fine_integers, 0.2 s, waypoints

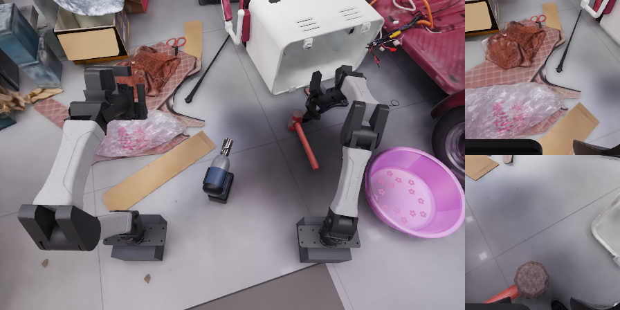R 521 -314 128, 23 68 -70, 96 -27 5, 74. L 335 314 348, 74 -2 -67, -2 -100 2, 74. Camera -156 6 1013, 46 0 -89, 1 -100 1
52058,-31369,12845,-20203,-15693,-8945,7400,33472,31383,34816,28488,-164,12724,7361

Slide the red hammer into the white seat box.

51365,-28593,9816,-20332,-15256,-8155,7400,33466,31383,34803,28491,-165,12717,7361
